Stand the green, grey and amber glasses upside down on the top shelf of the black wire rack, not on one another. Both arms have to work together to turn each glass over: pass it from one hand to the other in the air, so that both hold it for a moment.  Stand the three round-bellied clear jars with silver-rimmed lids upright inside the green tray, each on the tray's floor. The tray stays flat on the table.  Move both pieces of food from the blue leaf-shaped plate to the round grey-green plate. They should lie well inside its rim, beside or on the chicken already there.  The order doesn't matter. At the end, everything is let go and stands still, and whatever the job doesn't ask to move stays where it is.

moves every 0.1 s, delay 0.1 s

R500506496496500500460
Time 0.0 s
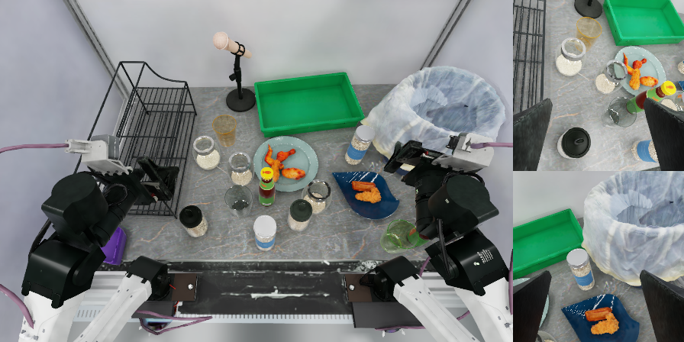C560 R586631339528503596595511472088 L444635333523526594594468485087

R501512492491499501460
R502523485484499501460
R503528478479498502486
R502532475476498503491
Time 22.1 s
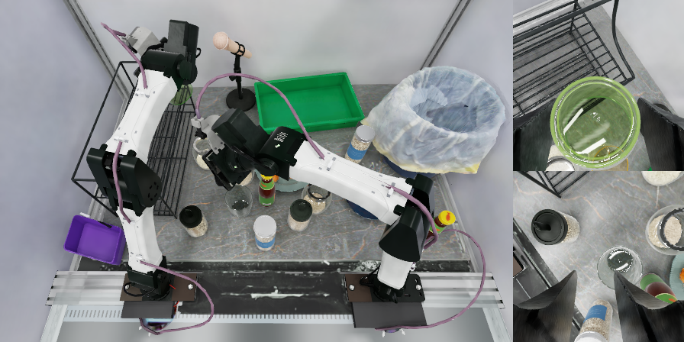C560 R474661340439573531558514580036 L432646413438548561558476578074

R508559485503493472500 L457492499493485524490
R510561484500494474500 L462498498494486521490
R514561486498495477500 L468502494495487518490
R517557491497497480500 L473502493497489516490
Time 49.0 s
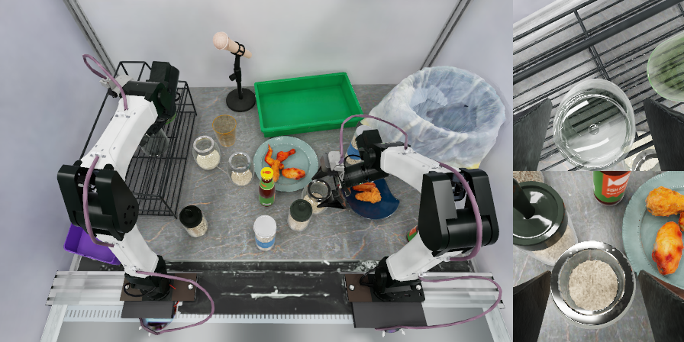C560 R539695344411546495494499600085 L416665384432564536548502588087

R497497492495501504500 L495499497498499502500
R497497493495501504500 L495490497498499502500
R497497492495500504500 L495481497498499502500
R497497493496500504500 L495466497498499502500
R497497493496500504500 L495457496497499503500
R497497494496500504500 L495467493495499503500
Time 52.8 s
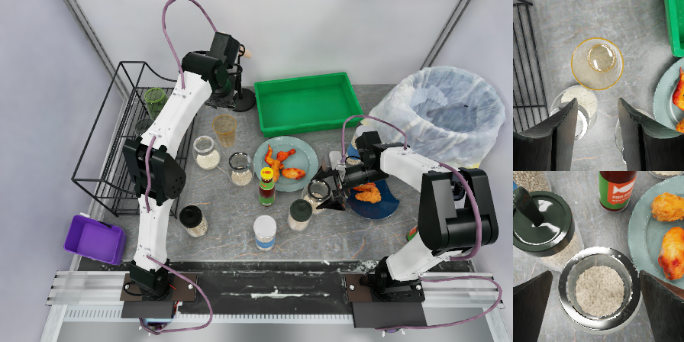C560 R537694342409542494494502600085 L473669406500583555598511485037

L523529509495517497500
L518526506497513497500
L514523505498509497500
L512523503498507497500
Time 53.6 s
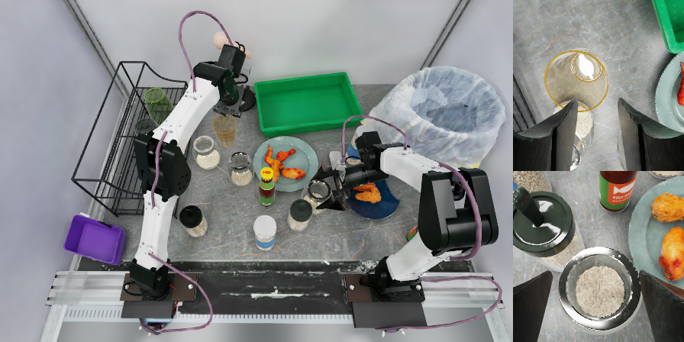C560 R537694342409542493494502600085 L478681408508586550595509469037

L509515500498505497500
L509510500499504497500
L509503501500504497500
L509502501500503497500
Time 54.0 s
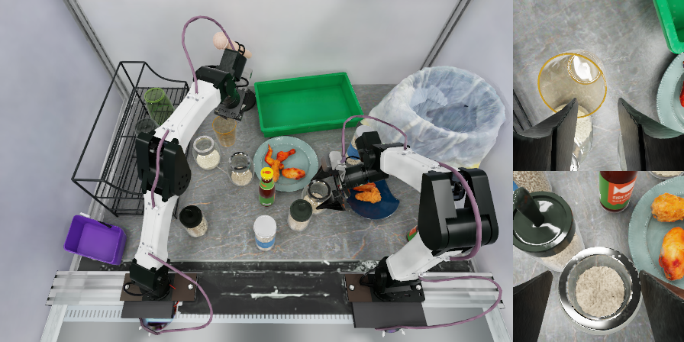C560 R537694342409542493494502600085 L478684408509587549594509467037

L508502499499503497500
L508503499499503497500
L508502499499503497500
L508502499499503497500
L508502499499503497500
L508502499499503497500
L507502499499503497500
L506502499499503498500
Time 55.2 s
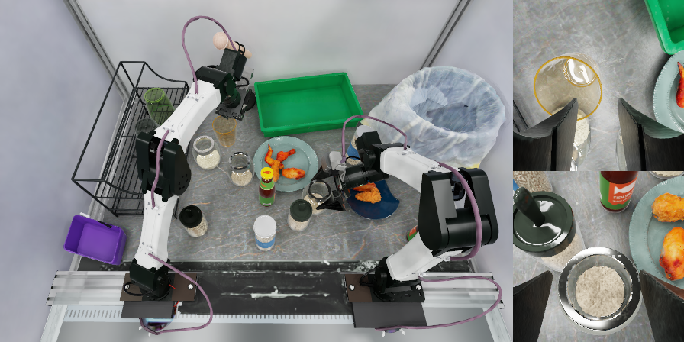C560 R537694342409542493494502600085 L479684408512587549593507465037

L502502500
L503502500
L503502500
L503502500
L502502500
L502502500
L502502500
L502502500
L502502500
L502502500
R500500500500500500460 L503502500
R500500500500500500460 L503502500
R500500500500500500460 L503502500
R503504501500501497460 L502502500
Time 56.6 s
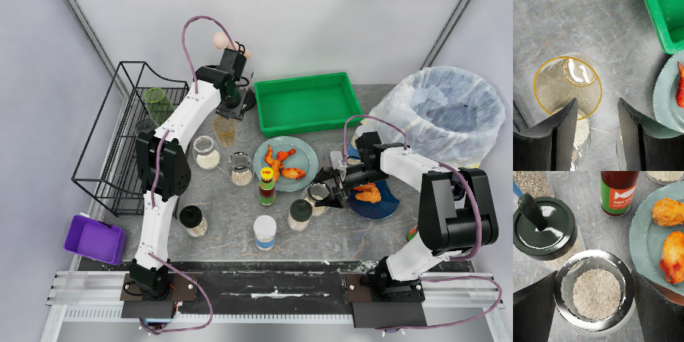C560 R537693342408539493494503600068 L479684408512587548593507465037

R503504502501501497460 L502502500
R503505502500501496460 L502502500
R503505501500501496460 L502502500
R503505501501501496460 L502502500
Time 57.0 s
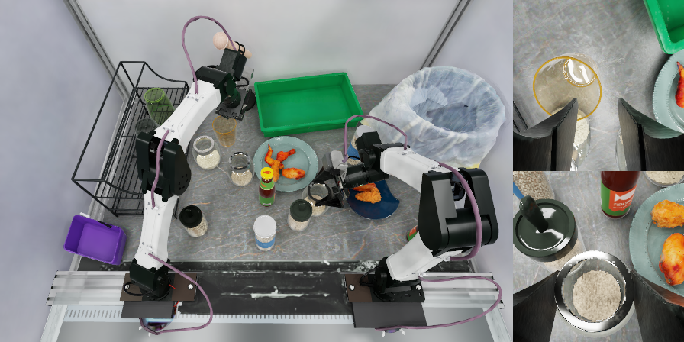C560 R537693342408539493493503600066 L480684408512587548593507465037

R504498502501501496490 L501502501
R504490502501501496490 L501502501
R504477502501501497490 L501502501
R503465502501501497490 L501502501
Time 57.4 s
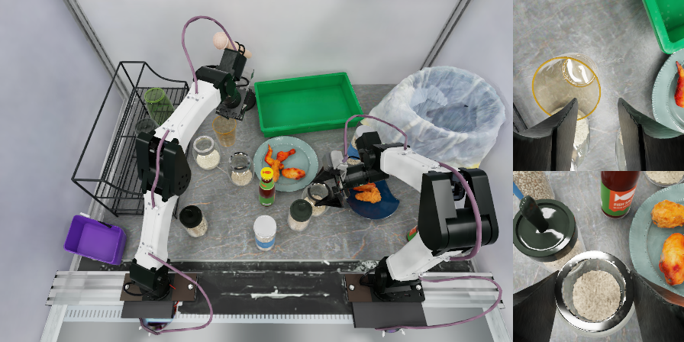C560 R537693341408539493493503600066 L480684408512587548593507464037

R502453503502501498490 L500502501
R499441506505500501490 L500502501
R498436510508502500490
R497437511508504499490 L501502501
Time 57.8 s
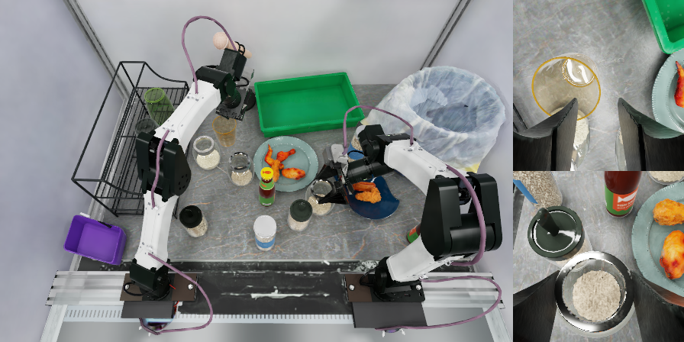C560 R538685341410544492494507600066 L480684408512587548593506464037

R498442521508507498490
R499445530508510497490 L500502501
R499451541508512498490
R499457546508514499490
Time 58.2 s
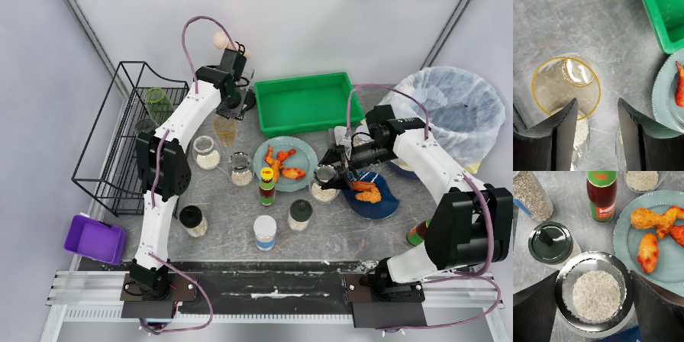C560 R539673347412548499501504600066 L480685408512587548593506464037

R498464544508513500490
R498468550509514501490
R498469555509515501490
R498467558511515502490
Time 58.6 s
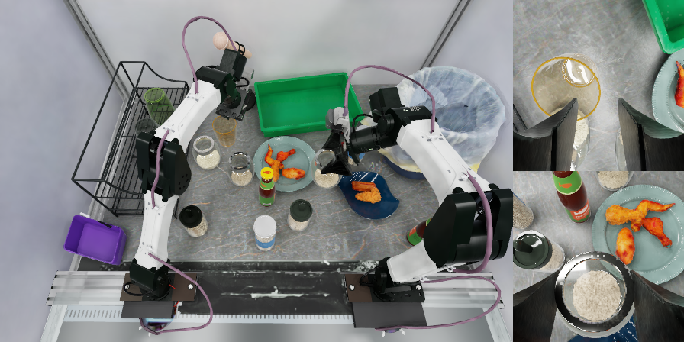C560 R540668356415552509514505599066 L480685408512587548593506464037

R499465562512515503490
R499464564513516503490
R500463566514517504490
R499463567514517504490
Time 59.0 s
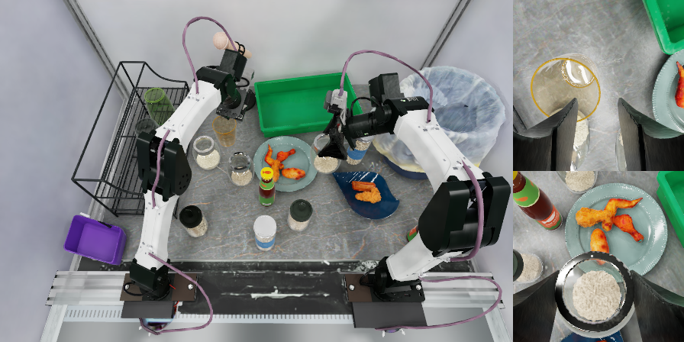C560 R541666369418553521528506596066 L480685408512587548593507464037

R500461568515517505490
R500458570516517505490
R499459556516513504490
R499458556517512504490
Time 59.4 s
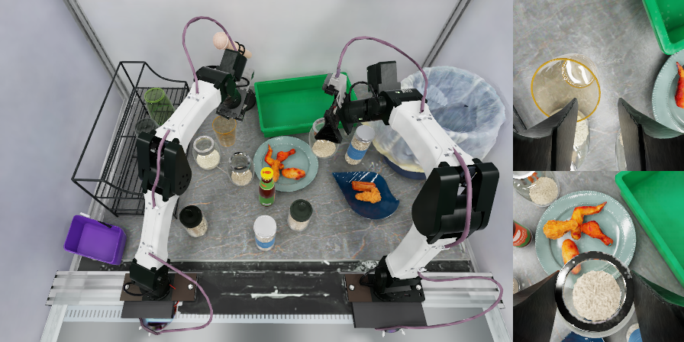C560 R542666383422554533542506590066 L480685408512587548593506464037

R499456558517513505490
R500455566518515505490
R499456557518512505490
R499455557518512505490
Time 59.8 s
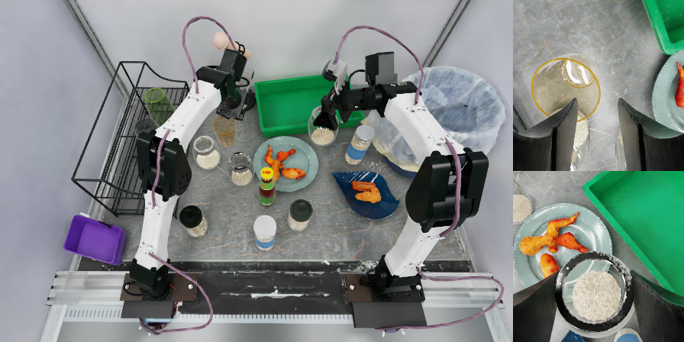C560 R543666394427553542553506584066 L480685408512587548593506464037

R499452559518513505490
R498449567520515505490
R498450555520511504490
R497451541519508504490
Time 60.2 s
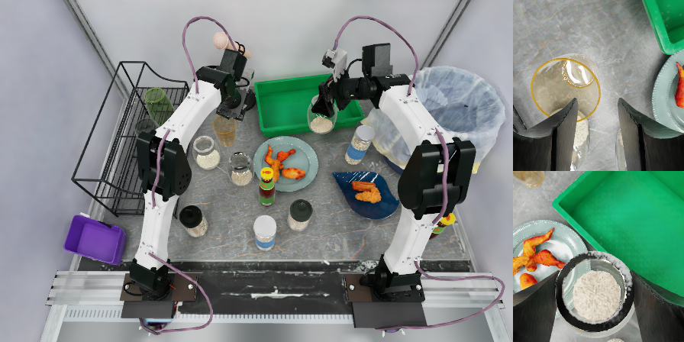C560 R544666407432553551563506577066 L480685408512587548593506464037

R492451541519509505490
R489450552520512505490
R486450565522515506490
R487451554521512505490
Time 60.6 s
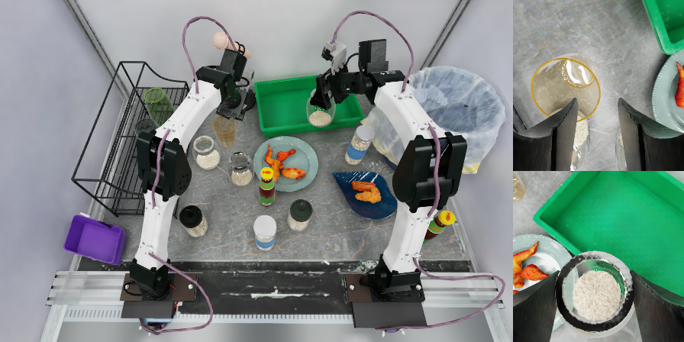C560 R544666415437552557570506571066 L480685408512587548593506464037

R491450539520508505490
R494448541521509505490
R493446552523511506490
R492446550523510505490
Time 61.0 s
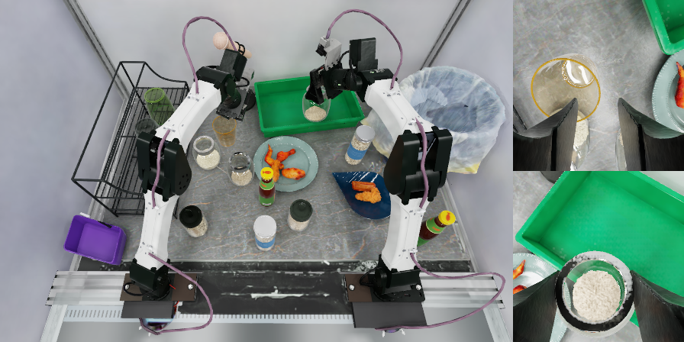C560 R543669423442552563576506564066 L480685408512587548593506464037

R491451553522511505490
R492449540521508505490
R492447548522510506490
R493448553523513507490
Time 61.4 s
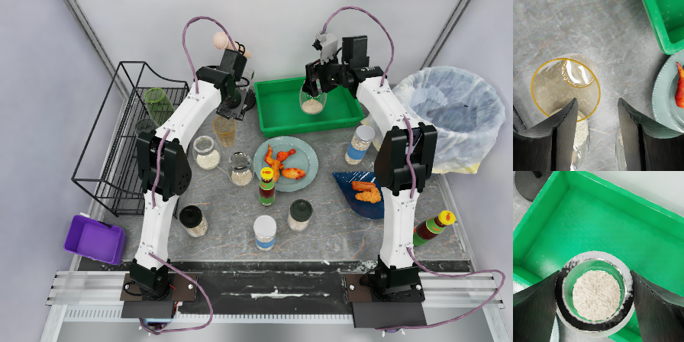C560 R542672432448551568581505558066 L480685408512587548593506464037

R494444548523511506490
R494446546523511506490
R494458533521507505490
R494466527522505505490
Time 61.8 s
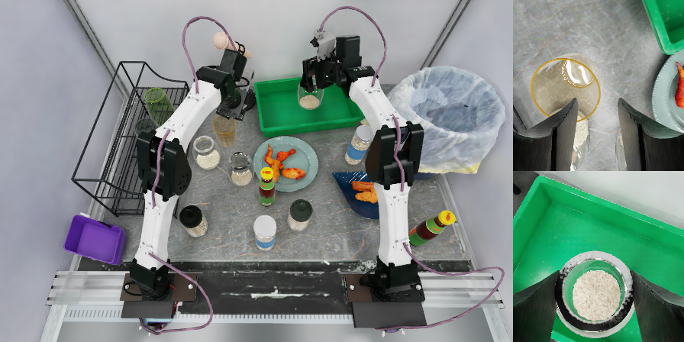C560 R542676441454550574586505550066 L480685408512587548593506464037

R494464521521503505490
R494473519521502505490
R493468520523502505490
R492456523525501505490
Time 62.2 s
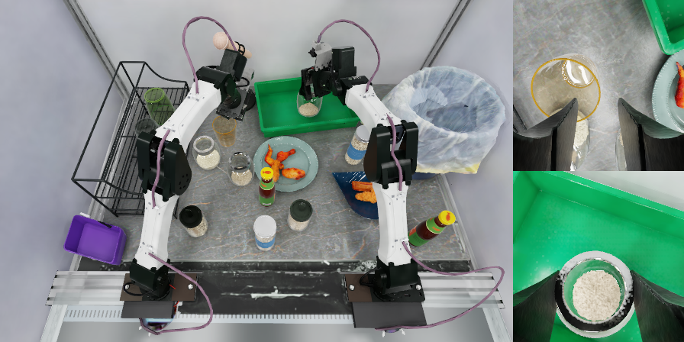C560 R543688442456552574588506548066 L480685408512587548593506464037

R492458523525501505490
R491455524525501505490
R492463522523501504490
R493463518520501504490
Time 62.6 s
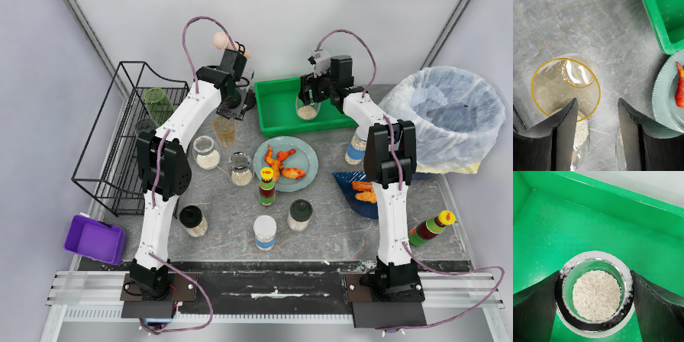C560 R543692443456547577588504548066 L480685408512587548593506464037

R493469515517501503490
R494474514515501503490
R494477512513501503490
R494480511512501502490
